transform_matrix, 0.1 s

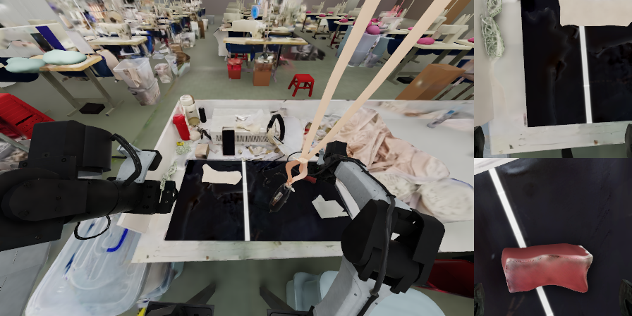R 513 -344 67, 42 -13 -90, -31 -95 0, 97. L 280 237 300, 45 1 -89, -1 -100 -1, 98. Camera 144 22 629, 63 2 -78, 5 -100 1
right matrix: 0.855 -0.306 0.419 0.513 -0.277 -0.952 -0.131 -0.344 0.439 -0.004 -0.899 0.067; gripper: 0.097
left matrix: 0.892 -0.008 0.453 0.280 -0.012 -1.000 0.007 0.237 0.452 -0.012 -0.892 0.300; gripper: 0.098

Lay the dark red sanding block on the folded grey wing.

right matrix: 0.871 -0.323 0.371 0.521 -0.298 -0.946 -0.124 -0.344 0.391 -0.003 -0.920 0.038; gripper: 0.098
left matrix: 0.892 -0.008 0.452 0.280 -0.012 -1.000 0.007 0.237 0.452 -0.012 -0.892 0.301
